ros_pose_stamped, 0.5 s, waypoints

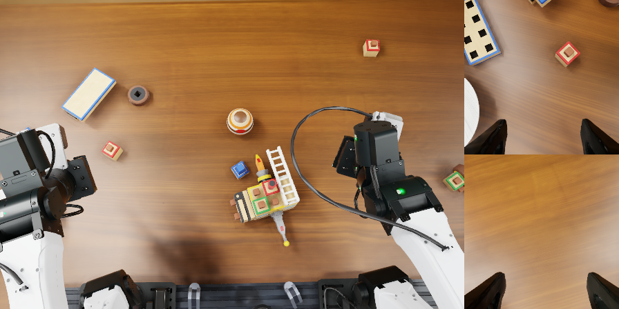R 285 -236 143, 59 -17 -79, -32 -95 -4, 60. L 231 328 193, 47 14 -87, 28 -96 0, 53. Camera 33 30 903, 31 0 -95, -2 -100 0
right_pose: {position: {x: 0.2851, y: -0.2360, z: 0.1427}, orientation: {x: 0.932, y: -0.160, z: 0.325, w: 0.036}}
right_gripper: {position: 0.0596}
left_pose: {position: {x: 0.2313, y: 0.3278, z: 0.1926}, orientation: {x: -0.957, y: -0.134, z: -0.253, w: 0.037}}
left_gripper: {position: 0.0525}

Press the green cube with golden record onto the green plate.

right_pose: {position: {x: 0.2438, y: -0.3914, z: 0.0964}, orientation: {x: 0.850, y: -0.368, z: 0.349, w: 0.143}}
right_gripper: {position: 0.0622}
left_pose: {position: {x: 0.2311, y: 0.3277, z: 0.1925}, orientation: {x: -0.958, y: -0.134, z: -0.253, w: 0.037}}
left_gripper: {position: 0.0534}
